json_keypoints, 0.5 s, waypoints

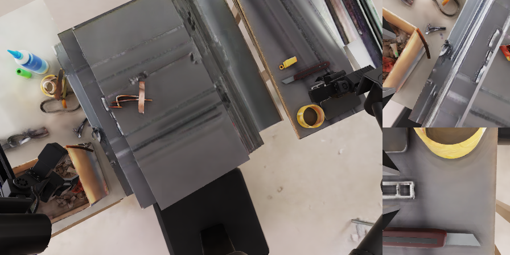R 402 -587 109, 10 1 -100, 99 6 10, 39. L 422 326 325, 11 -17 -98, -84 -55 0, 63. Camera 399 -27 1133, 2 -4 -100, -34 -94 3
{"right": {"points": [390.6, -588.2, 228.6, 372.8, -589.2, 106.3, 431.5, -585.3, 112.0]}, "left": {"points": [408.8, 347.2, 442.5, 387.5, 303.5, 325.2, 456.9, 349.3, 325.0]}}

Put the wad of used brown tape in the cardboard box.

{"right": {"points": [353.2, -606.9, 329.4, 303.7, -609.7, 203.2, 429.2, -601.7, 217.2]}, "left": {"points": [408.8, 347.1, 442.5, 387.2, 303.3, 325.2, 457.1, 349.4, 325.0]}}
